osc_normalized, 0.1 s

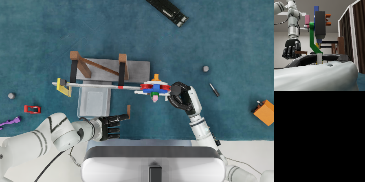R 384 -97 209, 6 86 50, 100 -7 -1, 9, tips 3 107 102, -9 116 134, -14 82 80, -29 82 69, -48 84 66. L 304 44 229, 47 -87 -15, 0 17 -99, 10, tips -6 101 104, 13 110 133, 14 82 75, 29 81 63, 47 85 58. Camera 218 13 1135, 19 0 -98, 0 -100 0

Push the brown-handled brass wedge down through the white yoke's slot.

[0.000, 0.000, 0.000, 0.000, 0.000, 0.000, 1.00, 0.000, 0.000, 0.000, 0.000, 0.000, 0.000, 0.000, 0.000, 0.000, 0.000, 0.000, 0.000, 0.000, 0.000, 0.000, 0.022, -0.076, 0.021, -0.061, -0.004, -0.009, 1.00, 0.000, 0.000, 0.000, 0.000, 0.000, 0.000, 0.000, 0.000, 0.000, 0.000, 0.000, 0.000, 0.000, 0.000, 0.000]
